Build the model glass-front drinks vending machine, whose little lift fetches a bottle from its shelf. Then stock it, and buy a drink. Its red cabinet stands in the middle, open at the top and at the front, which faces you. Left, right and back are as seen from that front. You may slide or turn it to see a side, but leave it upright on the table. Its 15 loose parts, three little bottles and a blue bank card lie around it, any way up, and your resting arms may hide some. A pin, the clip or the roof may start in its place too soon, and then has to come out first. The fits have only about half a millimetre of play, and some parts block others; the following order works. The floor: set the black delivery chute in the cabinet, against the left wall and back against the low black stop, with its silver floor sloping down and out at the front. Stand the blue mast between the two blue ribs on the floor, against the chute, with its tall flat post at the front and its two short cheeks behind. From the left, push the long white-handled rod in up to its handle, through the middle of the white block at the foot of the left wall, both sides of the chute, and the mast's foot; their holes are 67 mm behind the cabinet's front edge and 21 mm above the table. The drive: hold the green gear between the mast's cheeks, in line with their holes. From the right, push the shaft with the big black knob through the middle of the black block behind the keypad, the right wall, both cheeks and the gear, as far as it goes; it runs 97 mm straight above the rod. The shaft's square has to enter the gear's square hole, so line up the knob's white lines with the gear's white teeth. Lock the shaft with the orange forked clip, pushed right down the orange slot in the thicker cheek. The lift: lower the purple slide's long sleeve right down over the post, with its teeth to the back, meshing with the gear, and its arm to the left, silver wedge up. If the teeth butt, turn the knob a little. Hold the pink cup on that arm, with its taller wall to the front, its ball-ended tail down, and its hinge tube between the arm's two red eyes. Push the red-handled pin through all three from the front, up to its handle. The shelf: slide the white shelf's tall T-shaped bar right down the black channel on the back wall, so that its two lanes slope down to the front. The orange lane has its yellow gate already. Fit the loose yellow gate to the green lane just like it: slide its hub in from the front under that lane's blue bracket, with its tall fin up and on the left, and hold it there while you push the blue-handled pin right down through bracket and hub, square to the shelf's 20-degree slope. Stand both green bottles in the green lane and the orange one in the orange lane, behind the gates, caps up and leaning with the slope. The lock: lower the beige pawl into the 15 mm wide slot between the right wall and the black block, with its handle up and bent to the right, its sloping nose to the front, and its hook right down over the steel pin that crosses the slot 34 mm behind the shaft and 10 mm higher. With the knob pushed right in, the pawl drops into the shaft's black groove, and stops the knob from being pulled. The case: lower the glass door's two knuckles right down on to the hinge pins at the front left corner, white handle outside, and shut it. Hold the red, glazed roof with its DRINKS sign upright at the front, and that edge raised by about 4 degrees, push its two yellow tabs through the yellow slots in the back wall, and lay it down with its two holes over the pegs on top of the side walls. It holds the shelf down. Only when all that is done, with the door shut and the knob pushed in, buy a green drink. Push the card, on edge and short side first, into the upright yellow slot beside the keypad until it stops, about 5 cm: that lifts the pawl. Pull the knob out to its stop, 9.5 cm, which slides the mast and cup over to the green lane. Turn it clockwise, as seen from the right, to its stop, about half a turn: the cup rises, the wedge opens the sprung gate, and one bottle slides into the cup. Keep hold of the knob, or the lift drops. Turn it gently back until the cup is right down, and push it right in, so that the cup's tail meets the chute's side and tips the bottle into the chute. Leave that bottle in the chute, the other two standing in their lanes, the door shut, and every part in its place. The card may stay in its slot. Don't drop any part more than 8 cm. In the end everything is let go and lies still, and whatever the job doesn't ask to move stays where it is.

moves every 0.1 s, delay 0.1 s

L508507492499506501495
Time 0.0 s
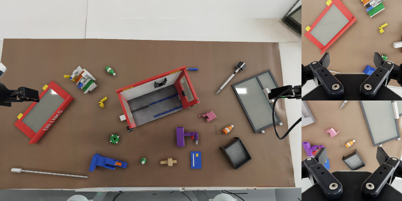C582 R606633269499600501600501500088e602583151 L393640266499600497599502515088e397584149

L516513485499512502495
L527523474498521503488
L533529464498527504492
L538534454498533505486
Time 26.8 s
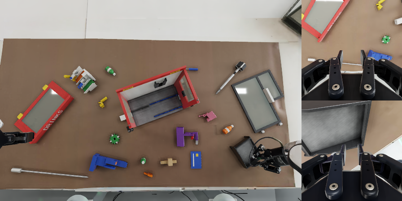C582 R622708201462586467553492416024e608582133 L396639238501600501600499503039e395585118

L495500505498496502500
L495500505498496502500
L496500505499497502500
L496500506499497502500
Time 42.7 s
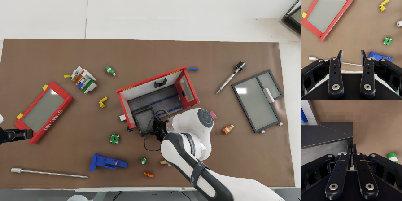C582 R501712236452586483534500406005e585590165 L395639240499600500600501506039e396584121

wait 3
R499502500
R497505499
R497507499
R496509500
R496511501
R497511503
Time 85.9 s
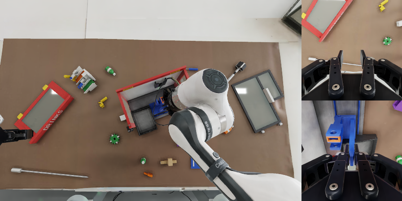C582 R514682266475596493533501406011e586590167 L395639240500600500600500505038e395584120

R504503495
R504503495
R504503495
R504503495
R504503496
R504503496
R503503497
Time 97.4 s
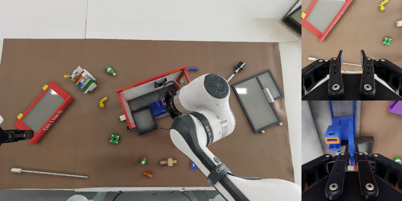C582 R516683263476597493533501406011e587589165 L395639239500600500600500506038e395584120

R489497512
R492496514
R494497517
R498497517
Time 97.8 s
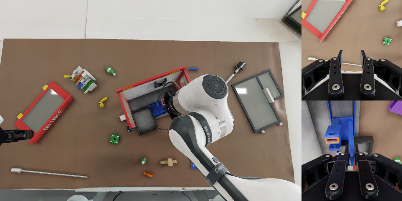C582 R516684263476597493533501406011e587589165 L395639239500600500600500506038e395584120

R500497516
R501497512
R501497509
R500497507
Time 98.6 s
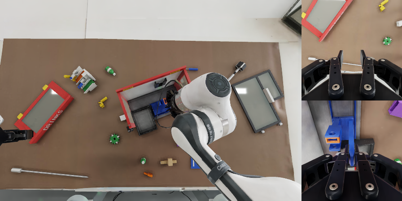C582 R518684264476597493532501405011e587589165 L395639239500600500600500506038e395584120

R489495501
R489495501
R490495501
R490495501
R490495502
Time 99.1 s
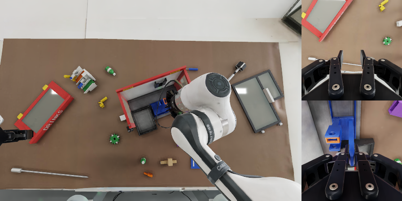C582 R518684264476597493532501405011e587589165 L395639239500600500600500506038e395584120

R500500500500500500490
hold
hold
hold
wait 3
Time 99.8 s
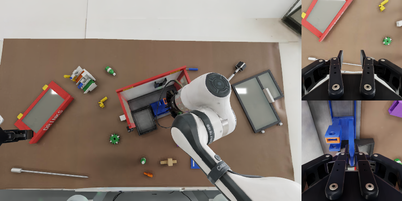C582 R518684264476597493532501405011e587589165 L395639239500600500600500506038e395584120

hold
hold
hold
hold
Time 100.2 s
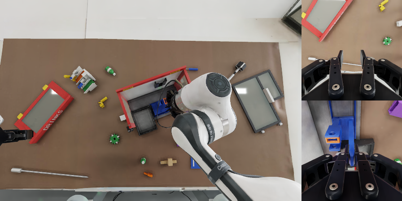C582 R518684264476597493532501405011e587589165 L395639239500600500600500506038e395584120

hold
R497501499
R494502498
R492502497
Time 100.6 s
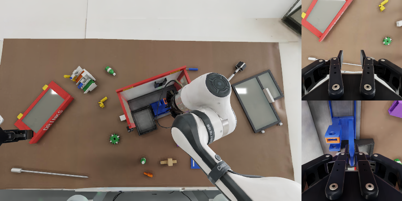C582 R518684264476597493532501405011e587589165 L395639239500600500600500506038e395584120

R491503497
R490503497
R490503498
R489503498
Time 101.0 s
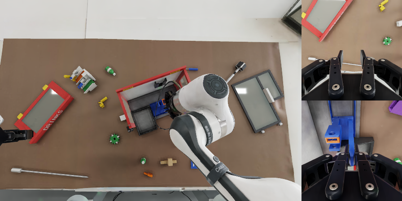C582 R516684263476597493533501405011e587589165 L395639239500600500600500506038e395584120

R488503498
R488503498
R487503498
R487503498
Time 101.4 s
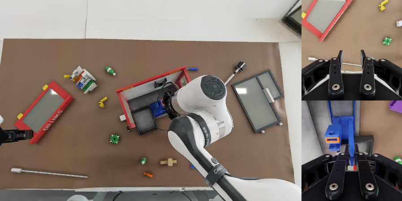C582 R515684263476597493532501405011e587589165 L395639239500600500600500506038e395584120

R487503498
R487503498
R488503499
R488503499
R488503499
R488503499
R488503499
R493501499
R499500500
R499500499500500500524
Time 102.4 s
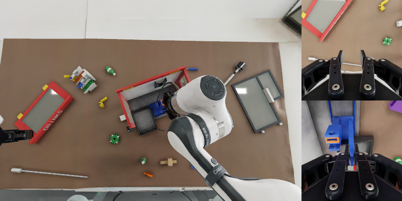C582 R515684263477597493532501405011e587589165 L395639239500600500600500505038e395584120

R499500499500500500524
R499500499500500500524
R498498500500500500514
R497496502
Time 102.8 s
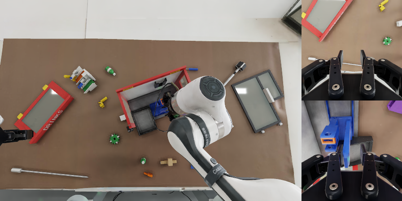C582 R515685262477597493532500405034e587589165 L395639239500600500600500505038e395584120

R497495503
R497495503
R497495503
R497495503
R497495504
R498495504
R499495504
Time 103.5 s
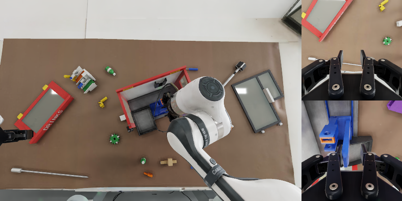C582 R515685261477597493532500405035e587589165 L395639239500600500600500505038e395584120

R499496504
R499496504
R501489504
R502481504
R504474504
R506470502
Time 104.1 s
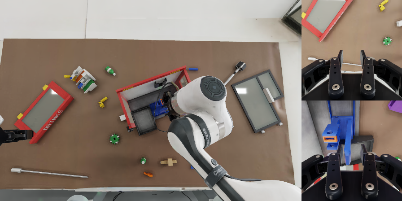C582 R515683262477597494532502405035e587589164 L395639239500600500600500505038e395584120

R507469502
R507470502
R506479501
R504487501
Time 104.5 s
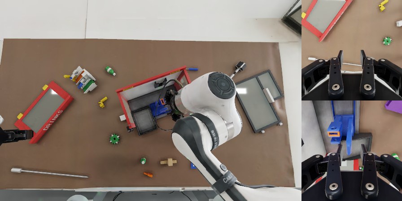C582 R517673263476597495532503405035e588588162 L395639239500600500600500505038e395584120

R503494501
R502497501
R502498501
R502498501
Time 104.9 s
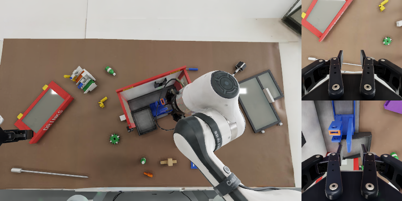C582 R517673263476597494532502405035e588588162 L395639239500600500600500505038e395584120

R501498501
R501498502
R501498502
R500498502
R500498502
R501499502
R501499502
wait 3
R500499502
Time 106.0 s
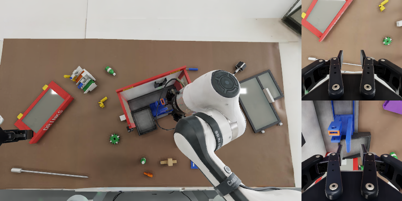C582 R518672263477597494532502405035e588588162 L395639239500600500600500505038e395584120

R500500502
R499501502
R499501502
R498502502
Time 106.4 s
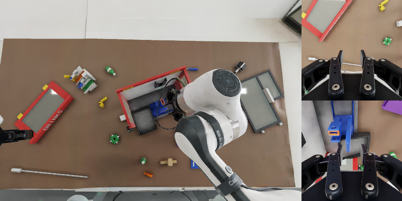C582 R518672263477597493532501405035e588588162 L395639239500600500600500505038e395584120

R498502502
R498502502
R498502502
R499502501
R499502501
R499502501
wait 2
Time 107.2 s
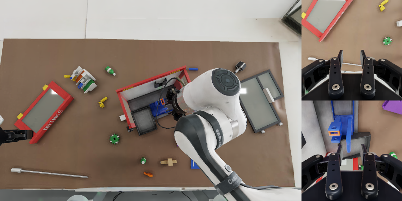C582 R518672263477597493532501405035e588588162 L395639239500600500600500506038e395584120

hold
R509496491501495500500 L494511493498495498500
R519492482502490499500 L488521486496489497500
R534485468503483498500 L479536475494481494500
R547478456505478498500 L474547466493475493500
R561473447506473498500 L469556458492470490500
R570470442507469497500 L469561452493467489500
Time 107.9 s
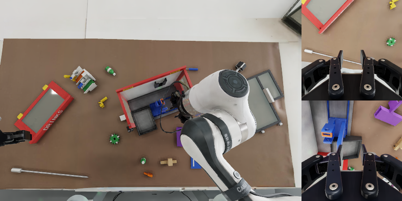C582 R525668258480598491547501412035e591586157 L388649234503600493598499522038e394584119

R577468444507465497500 L471563449494465487495
R579469448508463497500 L472564448494464487495
R580469458508461497500 L474563449494463487494
R580470468508460497500 L474562451494462487500
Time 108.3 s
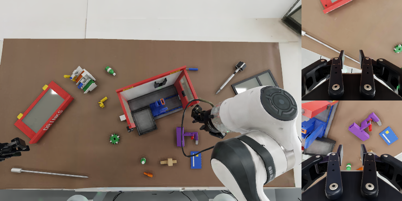C582 R550656245489599491577503437035e598582139 L374670219517598486582494556033e395585115

R579471481507459497505 L475562453494462488500
R578471491507458498505 L475561454493462488500
R571473502506460498505 L475561455493462488500
R565474511505463498500 L473561457493462488500
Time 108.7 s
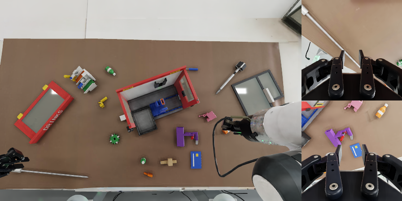C582 R572647242496600495595502468040e603582130 L365686206529595486561493579032e396586113

R552477515504468498500 L473560462493463488500
R542479518504473499500 L473558466492465489500
R524488512502481500500 L477551472492469490500
R511495507501488500500 L480544477493473491500
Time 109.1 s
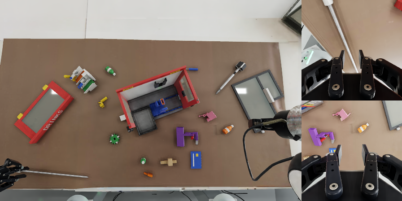C582 R589639247500600500600500497040e605582129 L356703193542590491531495595032e395585116

R503500503499493500500 L487530487495481494500
R500502501499495500500 L494517495497487496500
R499502500499496501500 L499508501498492497500
R499502500499496501500 L501503504500494498500
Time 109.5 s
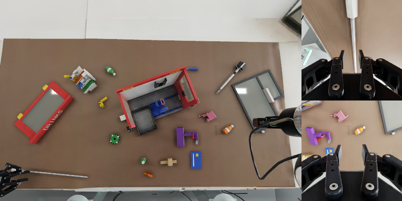C582 R591639248501600500600499502040e605582130 L352712187547588493516499599032e391584123

R499501499500496501500 L500501505500494498500
R499501499500496501500 L500501505500494498500
R499501499500496501500 L500501505500494498500
R499501499500497501500 L500501504500495498500
R499501499500497501500 L500501504501495498500
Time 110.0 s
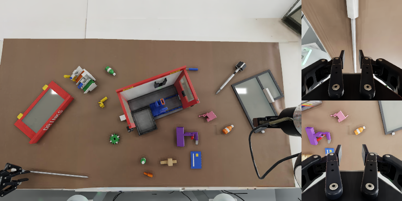C582 R591639248501600500600499503040e605582130 L352712187547588493515499599032e391584124

R499501499 L499501503500496499500
R499501499 L499501502500496499500
R499501499 L499501502500496499500
R499501499 L499501502500496499500
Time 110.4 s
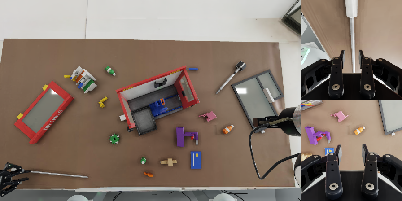C582 R591639248501600500600499504040e605582130 L352712188548588494514499599032e391584124

R499501499 L499501502500497499500
R499501499 L499501502500497499500
R499501499 L499501502500497499500
R499501499 L499501502500497499500
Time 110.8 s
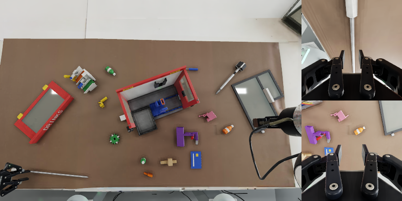C582 R591639248501600500600499505040e605582130 L352712188548588494514499599032e391584124

R499501499 L499501502500497499500
R499501499 L498502501
R499501499 L498502500
R498501499 L499501500
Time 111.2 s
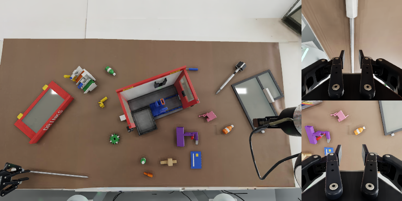C582 R591639248501600500600499505040e605582130 L352712188549587496512499599032e391584124

R498501499
R498501499
R498501499
R498501499
R498501499 L501502501
R498501499 L502505501
L503506500
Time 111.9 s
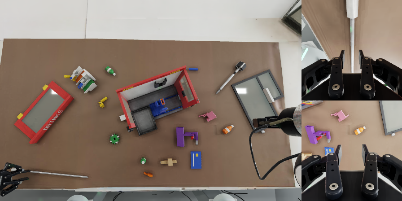C582 R591639248500600500600500505040e605582130 L352712188549587496511499599032e391584125

L504508499
L506510499
L507510499
L509511498
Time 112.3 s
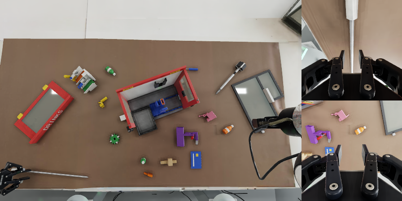C582 R590639248500600500600500505040e605582130 L352714189549587495511499599032e391584126

L510511498
L509510498
L509510499
L509511499
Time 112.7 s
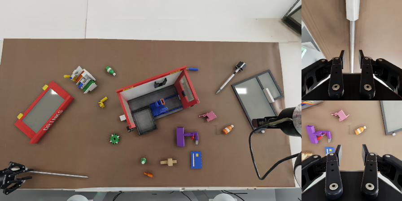C582 R590639248500600500600500505040e605582130 L353716188549587495510500599032e390584127

L509510499
L510511499
L510511499
L510510499502502499500
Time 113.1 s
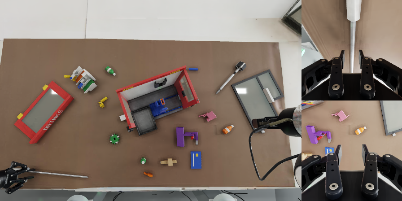C582 R590639248500600500600500505040e605582130 L354718188548587495509500600032e390584128

L510510500502503499500
L511511500502503500500
L510510500502503500500
L509508500502503500500
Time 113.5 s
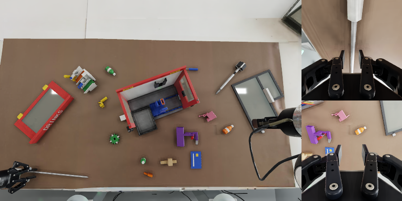C582 R590639248500600500600500505040e605582130 L355720188549587495509501600032e390583129

L508506500502503499500
L507504501502503499500
L507504501502503499500
L506503501502504500500
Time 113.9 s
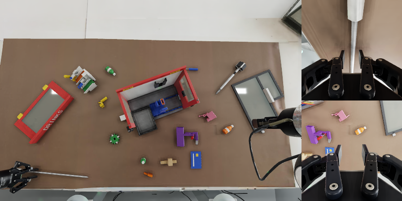C582 R590639248500600500600500505040e605582130 L356721188549587495508501600032e390583129

L506503501503504500500
L506503500503504500500
L506503500502503499500
L506503500502503499500
L506503500502503499500
L506503500502503499500
L506503500502503499500
L506503500502503499500
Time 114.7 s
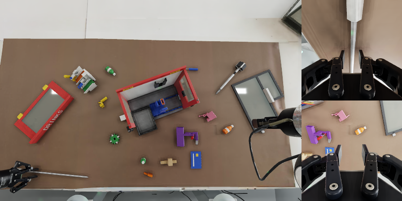C582 R590639248500600500600500505040e605582130 L356721188549587495509500600032e390583130

L506502500502503500500
L504502500
L502501499
hold
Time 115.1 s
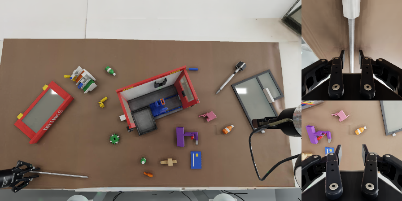C582 R590639248500600500600500505040e605582130 L357722188549587495511500599032e389583130

hold
hold
L500499499501500500468
L500499499501500500468
L500499499501500500470
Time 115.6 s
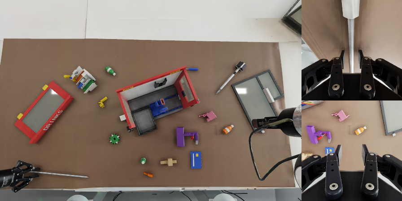C582 R590639248500600500600500505040e605582130 L357722188549587495512499599022e389583130

L501499498500500500486
L501499498500500500492
L501499498500500500492
L501499498500500500492
L501499498
L501499498
L501499498
L501499498
L501499498
L501499498
L501499498
L501499498
L501499498
L501499498
L501499498
L501499498
L501486498
L501472498
L512468512497496500492
